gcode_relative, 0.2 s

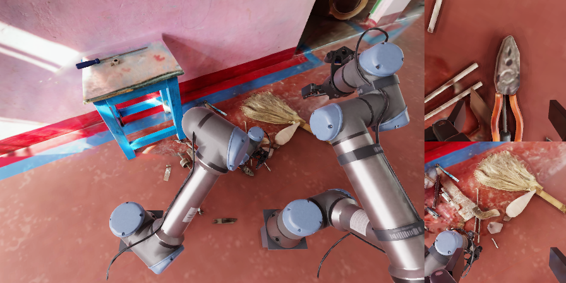R 370 -362 670, 47 -1 -88, -2 -100 1, 88. L 404 -202 78, 0 0 -100, -80 60 0, 87. Camera -182 36 1254, 53 -3 -85, -2 -100 3

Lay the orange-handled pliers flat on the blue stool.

T2 G91 G1 X-3.3 Y-1.2 Z-11.2 A0.0 B0.0 C0.0 S55.6
